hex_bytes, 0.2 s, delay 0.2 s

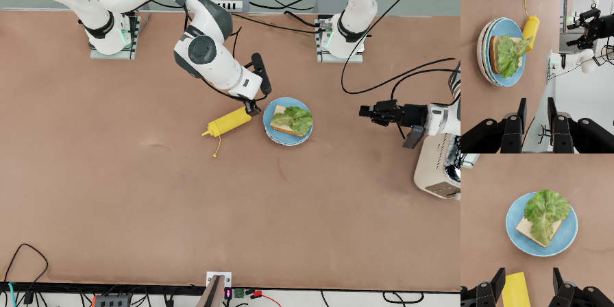R 86 837 461, 44 89 11, 23 0 -97, 62. L 455 844 435, -92 29 28, -28 -96 8, 28. Camera 1051, 0 95 32, 100 0 0

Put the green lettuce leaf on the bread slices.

8008008008008008004C6800800800800800800ADD
